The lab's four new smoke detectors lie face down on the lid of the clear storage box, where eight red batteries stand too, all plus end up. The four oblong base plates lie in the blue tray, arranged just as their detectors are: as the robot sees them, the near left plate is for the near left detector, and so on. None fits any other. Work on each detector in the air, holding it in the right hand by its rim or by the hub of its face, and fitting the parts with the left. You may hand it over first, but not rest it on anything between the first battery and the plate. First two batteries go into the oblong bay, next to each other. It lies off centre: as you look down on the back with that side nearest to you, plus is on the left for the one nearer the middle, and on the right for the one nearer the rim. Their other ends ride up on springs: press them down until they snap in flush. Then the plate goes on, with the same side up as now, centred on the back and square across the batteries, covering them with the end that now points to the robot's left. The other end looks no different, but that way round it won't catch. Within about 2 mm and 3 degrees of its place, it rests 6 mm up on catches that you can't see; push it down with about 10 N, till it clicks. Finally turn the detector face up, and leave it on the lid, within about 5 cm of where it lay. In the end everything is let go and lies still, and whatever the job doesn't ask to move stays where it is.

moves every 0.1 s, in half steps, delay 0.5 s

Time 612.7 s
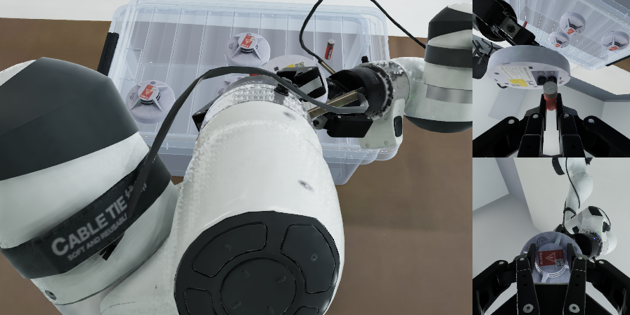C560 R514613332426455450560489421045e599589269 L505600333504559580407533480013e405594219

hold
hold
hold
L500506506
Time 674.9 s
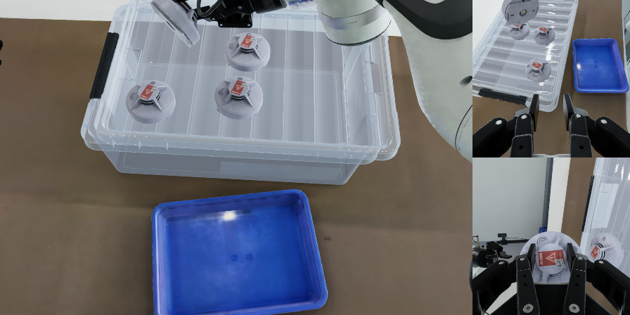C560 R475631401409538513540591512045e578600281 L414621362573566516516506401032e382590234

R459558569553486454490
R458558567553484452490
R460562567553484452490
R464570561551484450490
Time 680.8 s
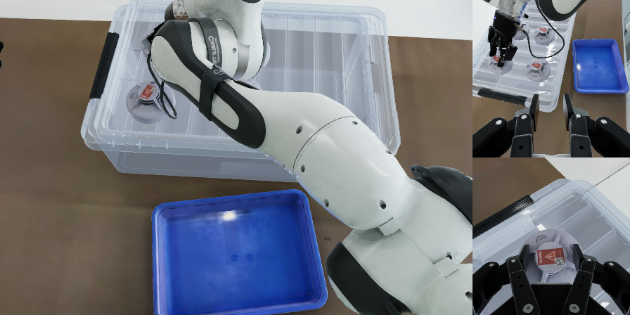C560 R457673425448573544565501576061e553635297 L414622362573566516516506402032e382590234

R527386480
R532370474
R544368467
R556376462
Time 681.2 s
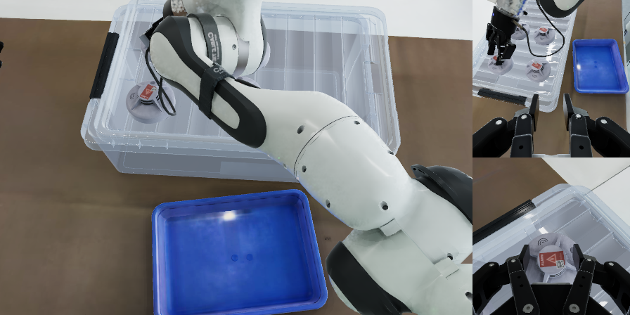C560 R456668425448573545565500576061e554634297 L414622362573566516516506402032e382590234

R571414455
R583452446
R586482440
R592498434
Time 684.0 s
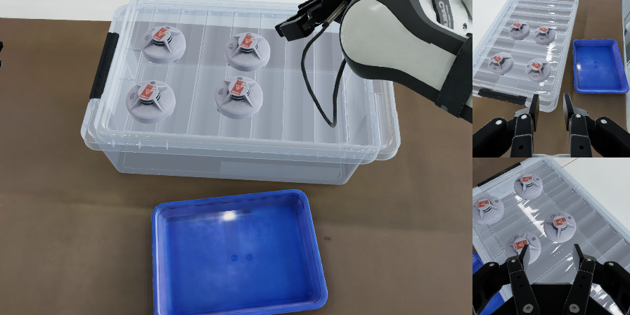C560 R523635394450574544567501574061e604586258 L414622362573566516516506402032e382590234

R546490439504494504500
R542492443504494502500
R538492445504494502500
R533492450504492502500
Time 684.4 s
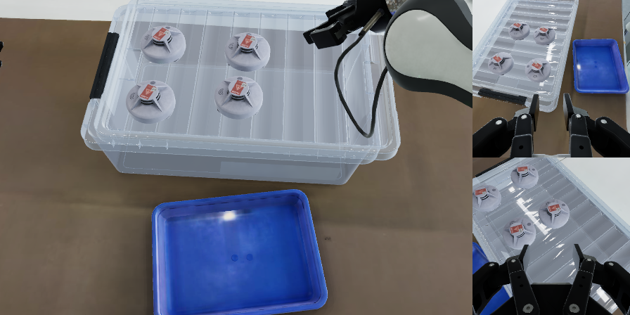C560 R534635390450574545567501574061e613586253 L414622362573566516516506402032e382590234

R525494454504492502500
R519494457504492500500
R517494461504492500500
R515494463506492500500
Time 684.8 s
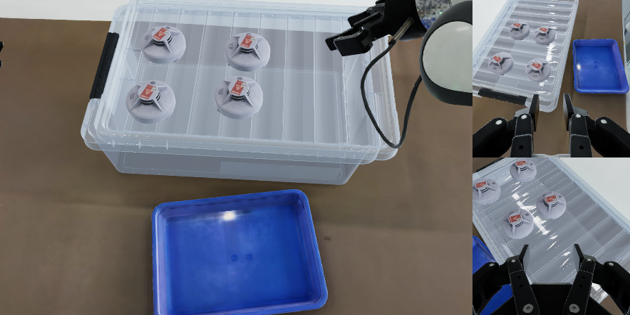C560 R543634385449574545567501574061e621586247 L414622362573566516516506402032e382590234

R515492463506492500500
R515492463506492500500
R511492463506492500500
R506492466506492500500
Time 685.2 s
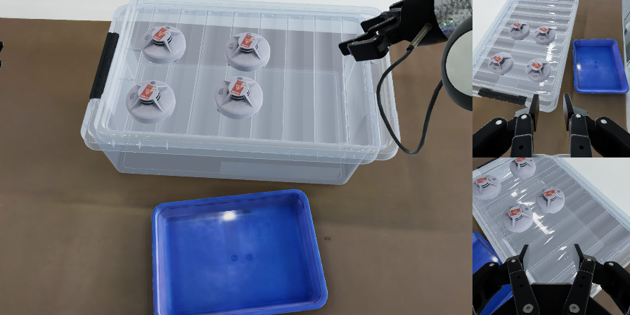C560 R546634382449574544567502574061e625587244 L414622362573566516516506402032e382590234

R502494470506492500500
R500494472506492500500
R498494472506492500500
R498494474506492500500
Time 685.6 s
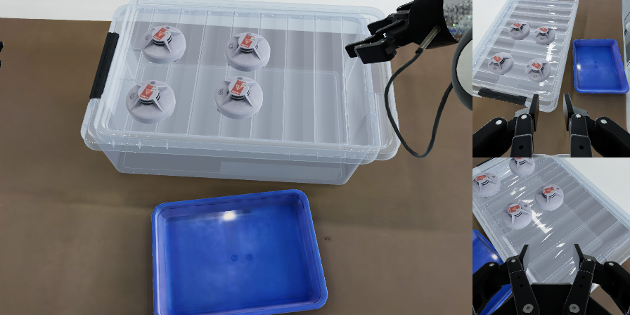C560 R549634381449574545568502574061e626587243 L414622362573566516516506402032e382590234

R500494476504494500500
R503494484
R501498492
hold
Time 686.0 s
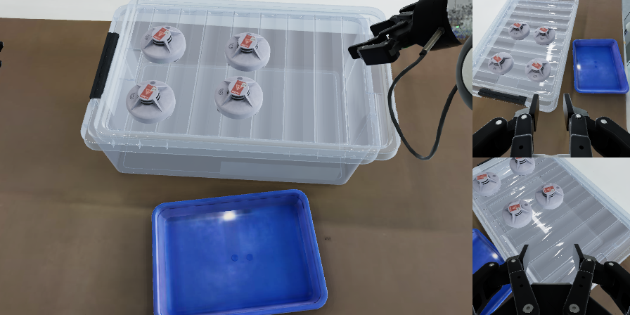C560 R549634380449573545567502574061e627588241 L414622362573566516516506402032e382590234

hold
R498502506
R498500506
R498500506
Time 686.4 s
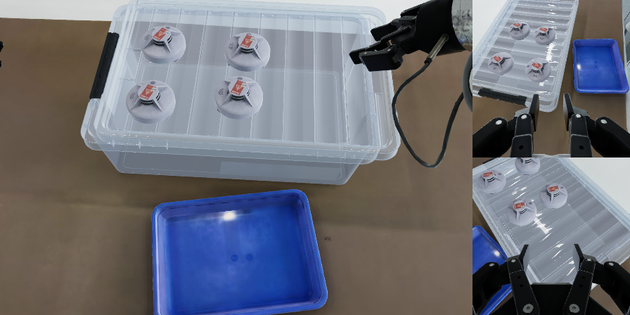C560 R549633377448573544565501576061e629588239 L414622362573566516516506402032e382590234

R498500506
R498500506
R498500506
R498500506
R498500506
R498500506
R498500506
R498500506
R498500506
R498500506
R498500506
R498498504
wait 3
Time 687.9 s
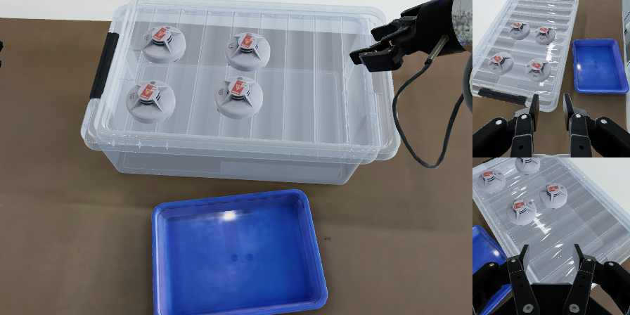C560 R549633377448573545565500576061e629588239 L414622362573566516516506402032e382590234

done
